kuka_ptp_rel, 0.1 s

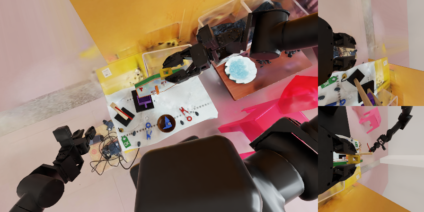R joints 20 -136 11 -125 -86 -33 28, 394 -129 365, 21 84 -50, 98 -22 4, 33. L joints -3 89 -36 -129 89 15 30, 398 308 131, 63 -13 -77, -21 -98 0, 27. Camera 158 26 900, 24 -13 -96, -45 -89 1

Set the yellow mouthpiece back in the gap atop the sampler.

R: PTP_REL {A1 1.01, A2 -0.07, A3 -0.78, A4 0.93, A5 -0.24, A6 0.04, A7 0.57}
R: GRIP(23.1)
L: GRIP(28.4)
